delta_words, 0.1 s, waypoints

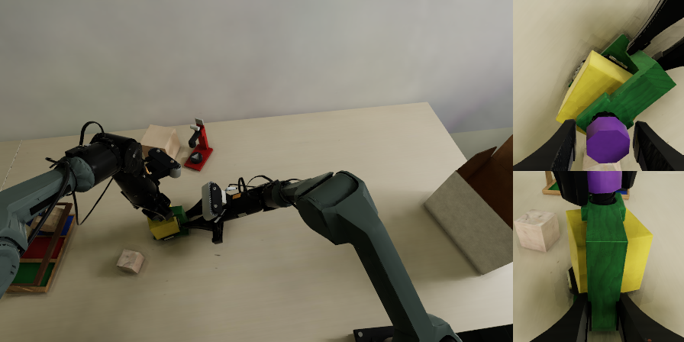R -174 687 324, -93 34 -13, -13 0 99, 22. L -236 612 314, 0 100 1, 78 1 -62, 43. Camera 723, 0 82 57, 100 0 0

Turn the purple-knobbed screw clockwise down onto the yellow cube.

R left 1 away 1 ccw 1 close 14 L right 1 up 4 away 1 ccw 23 tipright 1 open 1
